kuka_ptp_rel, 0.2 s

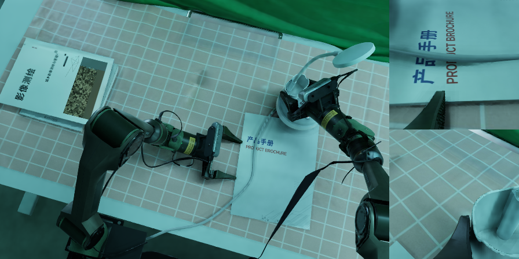R joints 8 118 -69 -76 -36 52, 496 -103 101, 60 64 -47, 73 -69 0, 70. L joints -23 123 -47 74 -57 -16, 290 2 12, 9 -91 -41, -100 -10 0, 95. Camera 23 31 1032, 29 9 -95, 30 -96 0

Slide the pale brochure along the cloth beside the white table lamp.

R: GRIP(52.8)
L: PTP_REL {A1 -2.43, A2 1.41, A3 -3.51, A4 1.00, A5 0.55, A6 -2.44}
L: GRIP(95.6)
